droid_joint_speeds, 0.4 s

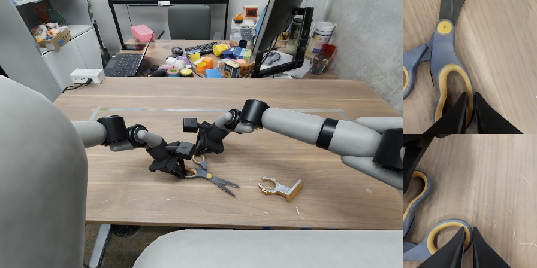R joints -42 24 -61 -91 8 29 -50, 483 77 18, -6 58 -82, 99 11 0, 9. L joints -48 59 -70 -99 9 -7 -57, 396 122 14, -21 -53 -82, -93 36 1, 9. Torso joints 678. Base. Camera 62 60 535, 70 0 -72, 1 -100 0

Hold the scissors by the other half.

[0.11, 0.16, 0.09, -0.26, 0.23, 0.33, 0.39, 1.00, -0.03, 0.26, -0.19, -0.40, 0.22, 0.42, 0.48, 1.00, 0.000, 0.000, 0.000, 0.000]
